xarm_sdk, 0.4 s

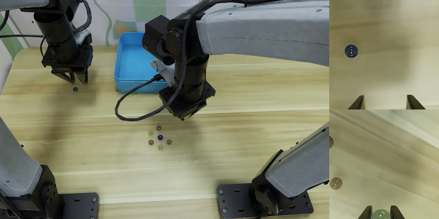R 188 -69 79, -2 -3 -100, 48 -88 1, 13. L 311 195 73, -2 -1 -100, -9 -100 1, 29. Camera -87 6 548, 53 -5 -85, -6 -100 2
right.set_servo_cartesian([187.8, -68.8, 79.4, 179.3, 2.0, 28.4])
right.set_gripper_position(113)
left.set_servo_cartesian([310.9, 194.6, 73.2, 179.5, 1.2, -5.1])
left.set_gripper_position(255)

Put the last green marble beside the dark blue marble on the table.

right.set_servo_cartesian([178.1, -34.4, 72.2, 179.9, 1.0, 29.6])
right.set_gripper_position(75)
left.set_servo_cartesian([331.2, 221.5, 66.3, 179.7, 1.1, -0.6])
left.set_gripper_position(261)
